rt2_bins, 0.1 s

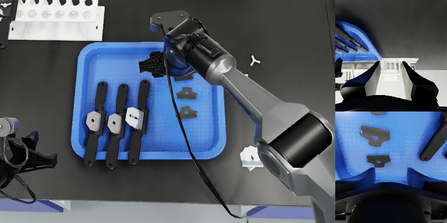R 404 -11 45, 24 8 -97, -16 99 4, 57. L 217 280 117, 72 -8 -69, 10 100 -2, 38. Camera -3 0 846, 35 0 -94, 1 -100 0

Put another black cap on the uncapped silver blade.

0 128 128 128 127 128 128 83 128 128 128 128 128 128 140
